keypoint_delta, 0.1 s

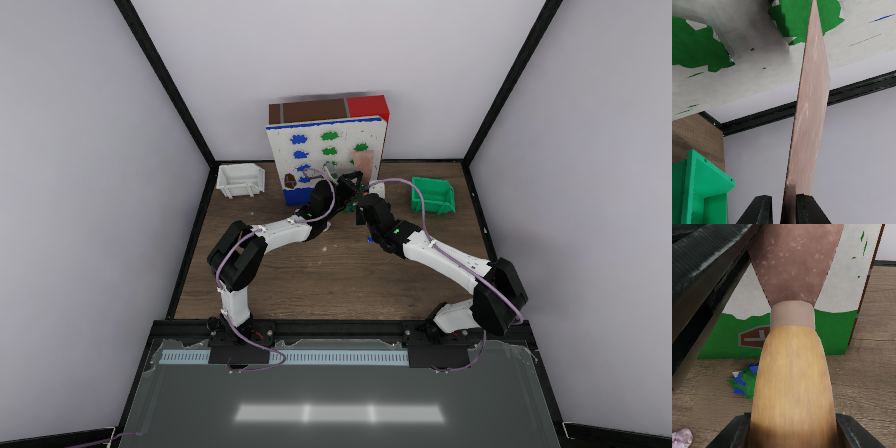R 95 726 527, -10 47 88, 99 2 10, 28. L 67 692 605, 61 3 79, 27 -95 -17, 8. Camera 958, -1 85 52, 100 1 0

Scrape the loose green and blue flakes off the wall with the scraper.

R500521499522497505466496500 L497520498497497501500488501
